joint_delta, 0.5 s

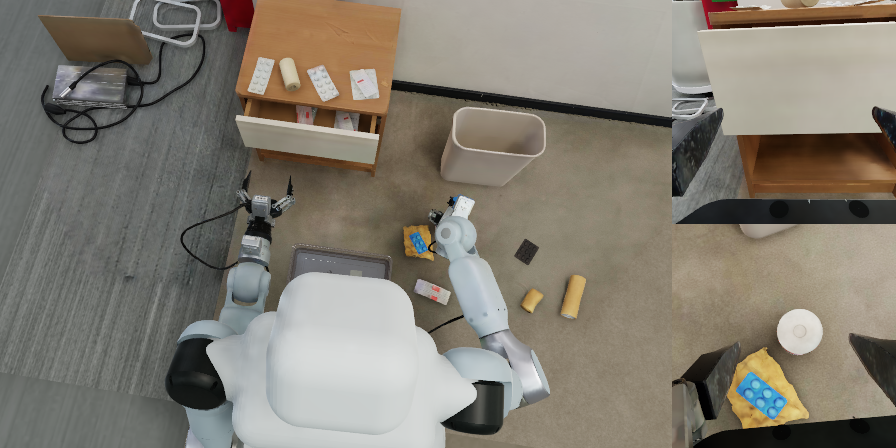R joints -56 59 7 93 77 -40 55, 491 -298 150, 44 -13 -89, -31 -95 -1, 80. L joints 90 -87 -31 -115 -1 1 1, 487 214 385, 100 -3 -8, -3 -100 -3, 101. Camera -5 9 1549, 30 2 -95, 10 -100 1

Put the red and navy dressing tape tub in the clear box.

R565480444425590504518499
